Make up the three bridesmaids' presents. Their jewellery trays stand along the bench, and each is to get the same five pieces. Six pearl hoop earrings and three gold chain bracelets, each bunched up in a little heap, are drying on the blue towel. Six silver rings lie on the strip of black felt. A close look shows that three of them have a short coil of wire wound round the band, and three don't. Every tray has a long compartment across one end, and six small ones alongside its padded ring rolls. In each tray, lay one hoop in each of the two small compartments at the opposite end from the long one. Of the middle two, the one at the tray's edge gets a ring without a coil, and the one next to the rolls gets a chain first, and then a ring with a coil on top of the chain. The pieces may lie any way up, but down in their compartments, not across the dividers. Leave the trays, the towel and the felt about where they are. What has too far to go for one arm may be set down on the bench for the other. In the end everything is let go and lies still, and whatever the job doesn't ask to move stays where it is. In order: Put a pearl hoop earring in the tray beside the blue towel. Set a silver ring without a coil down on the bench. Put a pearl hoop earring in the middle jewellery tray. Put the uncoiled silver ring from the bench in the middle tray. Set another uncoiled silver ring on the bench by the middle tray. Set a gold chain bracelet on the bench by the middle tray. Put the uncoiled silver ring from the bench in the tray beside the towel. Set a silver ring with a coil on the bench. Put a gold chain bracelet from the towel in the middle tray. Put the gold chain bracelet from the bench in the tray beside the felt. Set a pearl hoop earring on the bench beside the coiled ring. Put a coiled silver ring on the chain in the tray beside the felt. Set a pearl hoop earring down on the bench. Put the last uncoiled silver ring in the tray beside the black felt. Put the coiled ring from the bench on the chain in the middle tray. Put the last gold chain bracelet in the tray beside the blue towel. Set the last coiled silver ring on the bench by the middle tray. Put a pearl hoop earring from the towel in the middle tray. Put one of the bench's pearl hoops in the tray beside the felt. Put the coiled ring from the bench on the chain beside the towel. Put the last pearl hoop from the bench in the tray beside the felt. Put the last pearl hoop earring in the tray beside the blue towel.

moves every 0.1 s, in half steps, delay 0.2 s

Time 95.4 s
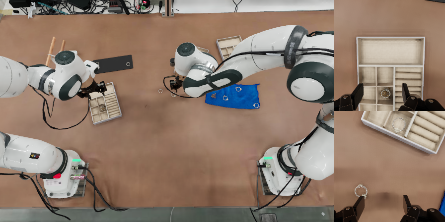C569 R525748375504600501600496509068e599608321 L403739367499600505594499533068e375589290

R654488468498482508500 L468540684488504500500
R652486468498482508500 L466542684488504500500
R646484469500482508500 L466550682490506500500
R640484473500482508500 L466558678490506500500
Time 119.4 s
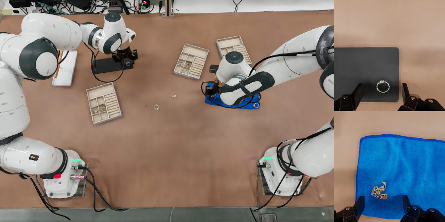C569 R564756368501600498600499494068e612599315 L438758423500600500598500517068e389622340

R488508514
R490506510
R492502504
R494500500
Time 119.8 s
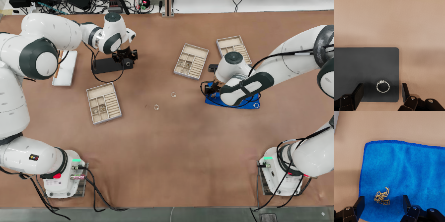C569 R563757370500600500600500496068e611599317 L438758423500600500598500517068e389622340

R496496496
R498496496
R500496496
R502496498
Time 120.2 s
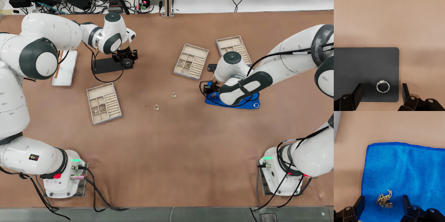C569 R562757371500600500600500496068e611600318 L438758423500600500598500517068e389622340

R504496498
R504496498
R504496498
R502496498
R502496496
R502496496
R502496498
R504496498
R504496498
R504496498
R504496498
R504498496
R504498496
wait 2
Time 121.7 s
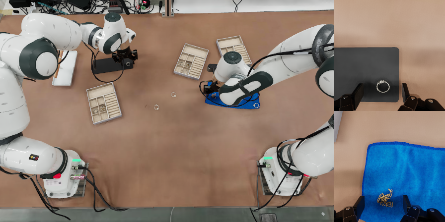C569 R562757370500600500600500496068e611600317 L438758423500600500598500517068e389622340

hold
hold
R500502502498500500460 L500502502500500500460
R500502502498500500460 L500502502500500500460
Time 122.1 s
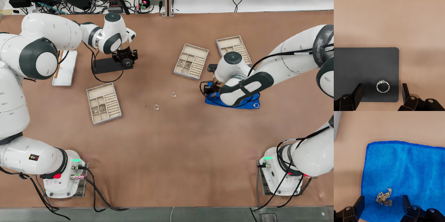C569 R562757370500600500600500496068e611600317 L438758423500600500598500517068e389622340

R500502502498500500460 L500502500500500500460
R498502502500500500460 L500502500500500500460
R496502500500500500463 L500502500500500500468
R496502500500500500473 L500502500500500500476
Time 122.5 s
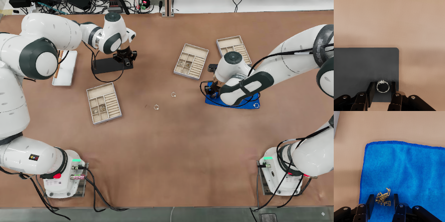C569 R563757370500600500600500496027e612600317 L438758423500600500598500517024e389622340

R496502500500500500475 L500502500500500500478
R496502500500500500475 L500502500500500500478
R496482500500500500475 L500482500500500500478
R496462500 L500462500
R504440514 L514440494
R512424528500498500490 L528422484
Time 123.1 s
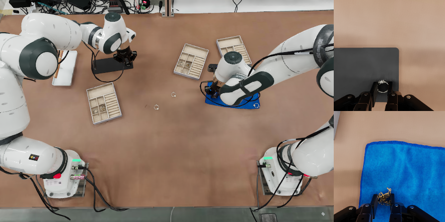C569 R563756370501600500600499496025e612599316 L438758424500600500599500517021e390621340

R533420562500494502490 L566432463500502500490
R549426588500492502490 L595448443500504500490
R565450615498488502490 L625470427500504500490
R571474631498488502490 L641484417500504500490
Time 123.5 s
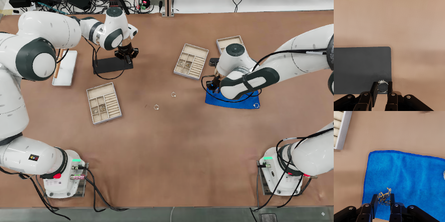C569 R566745377501600500600499499025e616596312 L445750422500600501599500514021e392619337

R571494641498486502490 L647490417500504500490
R569508647496486504490 L645492423500504502490
R565520649496486504490 L645494431500504502490
R562526651496486504490 L645498437500504502490
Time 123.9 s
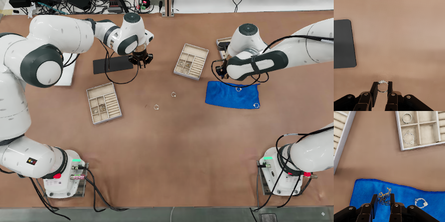C569 R579739396502600502600498506025e620597315 L467748409500600500600500509021e400619333

R559528649496486504490 L643502443502504500490
R557526647496486504490 L641504445502502500490
R549524632496488504490 L624508453502502500490
R543524620496490504490 L612510459
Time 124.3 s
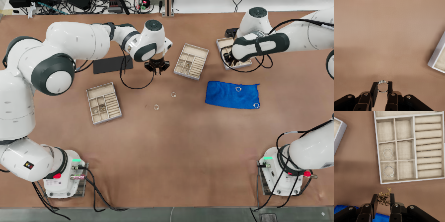C569 R590739416502600501599498514025e623602325 L489747398500600500600500505021e409622331

R529538592496492504490 L584522475502500502490
R517550570496494504490 L562534487
R504560544 L534540498
R498562526 L518542506
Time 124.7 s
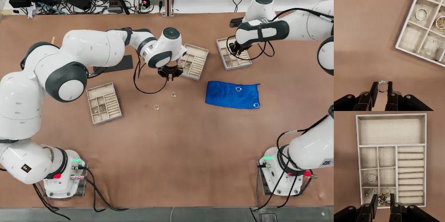C569 R597741431502600501598498519025e624608334 L504749390500600500600500502021e416627330

R494554516 L506534512
R496546514 L506526512
R496538516 L506516512504496498490
R496532516 L508510512504496498490
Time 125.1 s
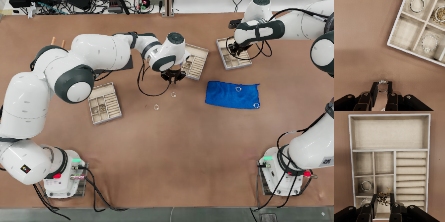C569 R597747432501600498598499520025e624612338 L505756390499600499600501502021e418632331

R496528518 L508506512504496498490
R496524518 L506502512504496498490
R496522518 L506500510504496498490
R496522518 L506500510504496498490
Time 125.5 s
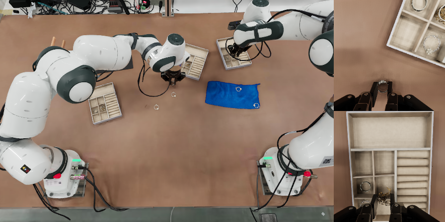C569 R597748432501600498598499520025e624613339 L505757390499600498600501502021e419633332

R496522516 L506500510504496498490
R496520514 L506500510504496498490
R498516510 L506500508504496498490
R496508506 L504500506
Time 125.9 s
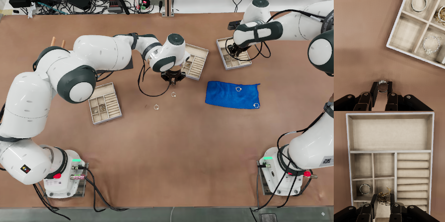C569 R597750433500600499598500520025e624614340 L505757391499600499600501502021e419633332

hold
R498494498
R500494498
R502494496
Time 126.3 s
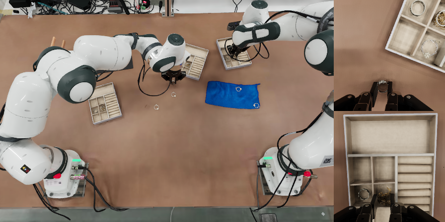C569 R597752434500600499598500520025e624616341 L506757391500600500600500504021e419634332

R504496494
R504496494
R502496494
R502496494
R502496494
R502496494
R502496494
R502496494
R502498494
R502498494
R502500496
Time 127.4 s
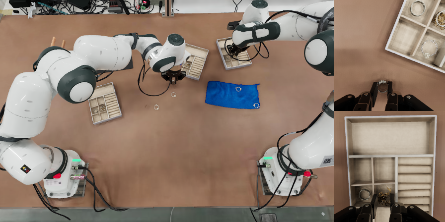C569 R597751435500600499598500520025e623615341 L506757391500600500600500504021e419634332

R500500498
hold
hold
hold
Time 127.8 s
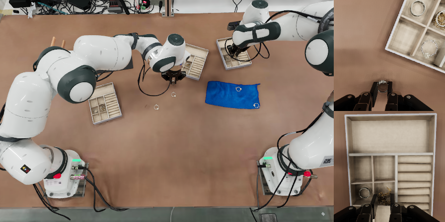C569 R597751434500600499598500520025e624615341 L506757391500600500600500504021e419634332

R500500500500500500540 L498500500500500500540
R500500500500500500540 L498500500500500500540
R500500500500500500540 L498500500500500500540
R500500500500500500535 L500500498500500500535
R500480500502500498523 L500480498500500500522
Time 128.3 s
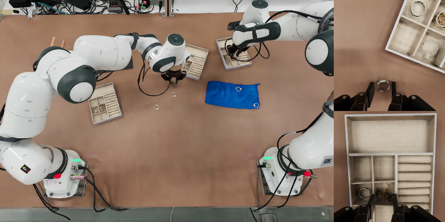C569 R597751434500600499598500520046e624615340 L506757391500600500600500504046e419633332

R500460500502500498511 L500460498500500500509
R500448480502492498500 L500444484500496500500
R502446456502484498500 L498430468500490500500
R503460412502468496500 L495442438498480502500
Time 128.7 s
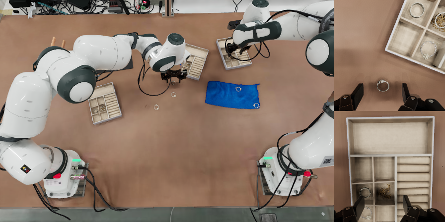C569 R597748434500600500598500520069e624613338 L507755392500600501600500504068e418632331

R501478374502454496500 L491458410496474502500
R502490348504444496500 L487484392496470504500
R506494334506438494500 L487504388496468502500
R512500332508436492500 L485520404496472500500
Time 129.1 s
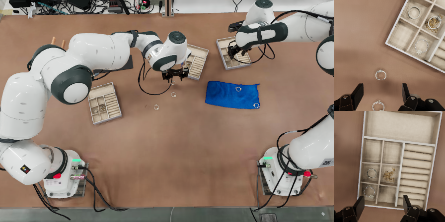C569 R597744421501600500592499539069e625605330 L508749386500600502599500515068e418628328

R516504334510434492500 L483530424496478500500
R516514348510438492500 L480530452498484500500
R513522360508440492500 L480528472498490500500
R509528396508452494500 L484520484498494500500
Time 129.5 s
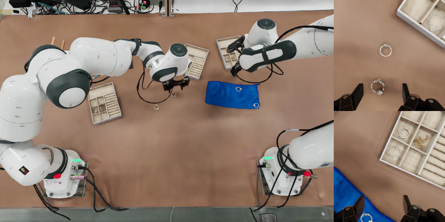C569 R597746395503600501575497566069e625597318 L509755375500600501596500527068e419625325

R505532428508464496500 L490518488
R500532468508478498500 L494516488
R496530494508486498500 L498516486
R494528510506492498500 L498512486
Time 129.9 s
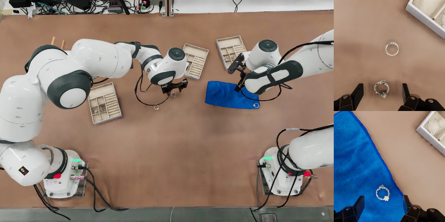C569 R599751379505600503561495579069e626594312 L507757375500600501596500528068e419625325

R492530516506496500500 L500508486
R488530516 L500504486
R486528518 L500502488
R486520518 L498500488
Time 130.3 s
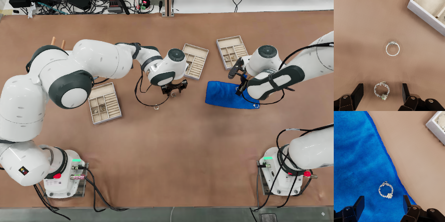C569 R600754378505600505558493581069e626595313 L507759374500600501596500528068e419626325

R486514518 L498500488
R486510520 L498500488
R486508520 L498500490
R486508520 L498498492
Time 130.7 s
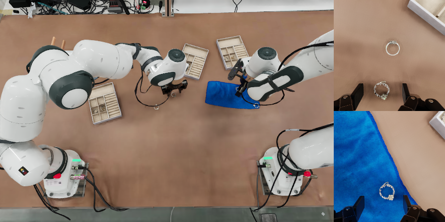C569 R600755378505600504558493581069e626596315 L507759374500600501596500529068e420626325

R488510518 L496496496
R492510514 L496494498
R496508508 L496494500
R498504504 L496494500
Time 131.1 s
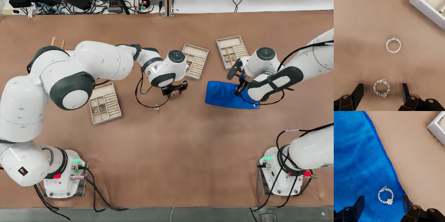C569 R598756380505600506558492581069e625596316 L507760373500600500596500529068e420626324

L496494500
R502496500 L498494498
R502494498 L498496498
R502494498
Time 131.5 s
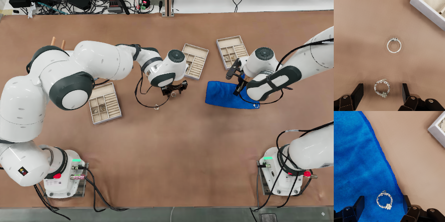C569 R598757381505600506558492581069e625597318 L507759373500600501596500529068e420625324

R502494498
R502494498
R502494498
R502494498
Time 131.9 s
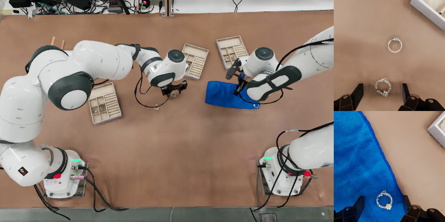C569 R598757381505600506558492581069e625597318 L507759373500600501596500529068e420625324

R502494498
R502494498
R502494498
R502496496
R502498496
R502498494
R502500494
R502500494
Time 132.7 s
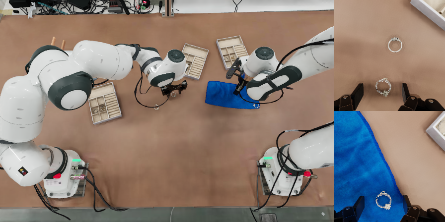C569 R598757381505600507558492581069e625597318 L507759373500600501596500529068e420625324

hold
hold
hold
hold
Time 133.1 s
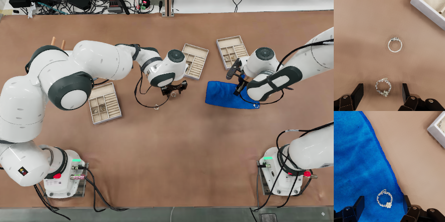C569 R598757380505600507558492581069e625597317 L507759373500600501596500529068e420625324

hold
R500500500500500500460 L500502502500500500460
R500500500500500500460 L500502502500500500460
R500500500500500500460 L502502502500500500460
R500500500500500500460 L502502502500500500460
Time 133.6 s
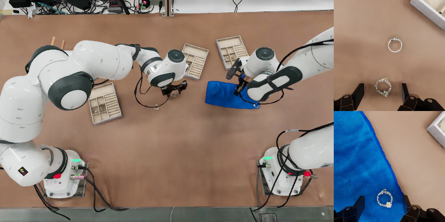C569 R598757380505600507558492581053e625597317 L507759373500600501596500529049e420625324

R500502500500500500462 L500502502500500500468
R500504498498500500472 L500502502500500500474
R500504500498500500474 L502502502500500500474
R500504500498500500474 L502502502500500500474
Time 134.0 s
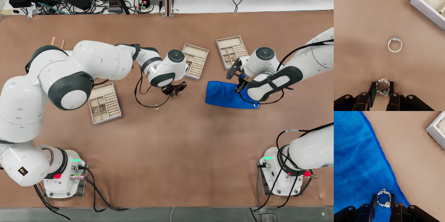C569 R598756380505600507558492581026e625596317 L507759373500600501596500529026e420625324

R500484500498500500474 L502482502
R500462500 L502462502
R488440506498506500490 L488440496
R476424512500510502490 L472422490
R446420525502522502490 L436416473
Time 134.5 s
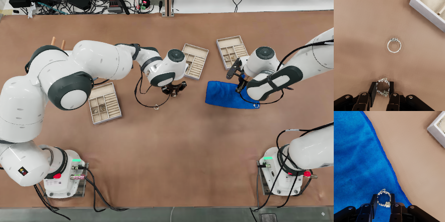C569 R598754380505600505559493581026e625595314 L507757373500600501596500529026e419623323

R420424535502532504490 L400420457
R388448549500548506490 L359440439
R361470557498558508490 L331456428498498502490
R341492562498564508490 L315472420
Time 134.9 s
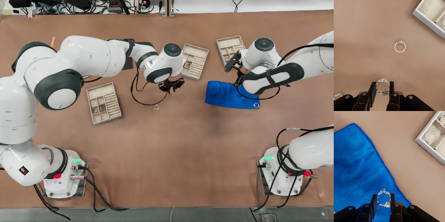C569 R590743384506600506569491572026e624593309 L499747372500600500596500529026e412615320

R331510566496566510490 L309480418
R327524570494568510490 L309482416
R329530574492568510490 L311482416
R331530580492570508490 L313480416
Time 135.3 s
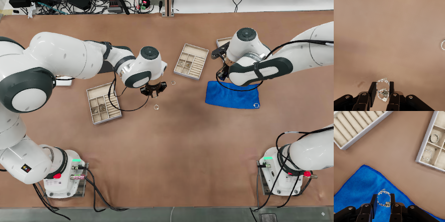C569 R569738391504600506589493545026e619596313 L474746363499600498595502530026e400603312

R333530582494570508490 L315480418504498498490
R333528580494570506490 L317478420
R333528576494568506490 L321478424506498498490
R341528570494564506490 L331478430506498498490
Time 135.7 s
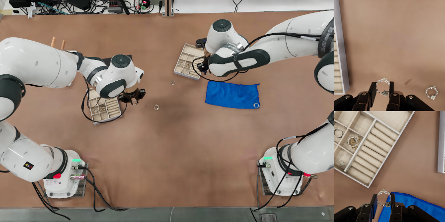C569 R547739400503600504599497512026e610604323 L447746352499600497595502530026e389594301

R349528568494560506490 L341478436506498498490
R369530561494552504490 L363480447508498498490
R385530555494546504490 L382480455508498498490
R412544543494536502490 L414496467508498498490
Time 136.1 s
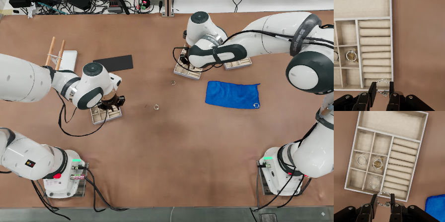C569 R526738408502600503598499481026e600614330 L424746343499600496595502531026e380589288

R430556533494526502490 L438512475506500496490
R454564524496516502490 L464524486506500496490
R468566516496510502490 L480530492
R478558508496506502490 L490530498
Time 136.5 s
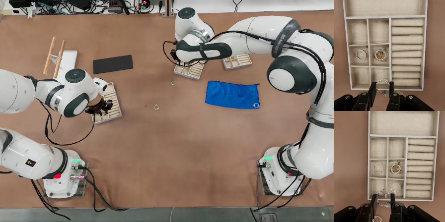C569 R517742413501600501594499467026e593623334 L413747339499600498595501531026e375588282

R480550506 L496530500
R478540506 L498528502
R478536506 L498524502
R478532506 L498518502
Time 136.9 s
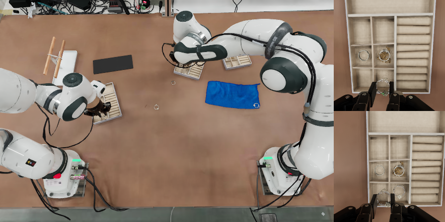C569 R517747413502600500594498466026e592627336 L412750338500600499595500532026e377589285

R478530506 L500510504
R478528506 L500506504
R478526506 L502502506
R478526506 L502502506
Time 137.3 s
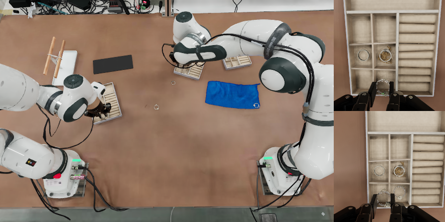C569 R517748414502600500594498466026e591628336 L412752338500600498595500532026e378589288

R478526504 L502502504
R482524504 L500504502
R486518504
R492510504
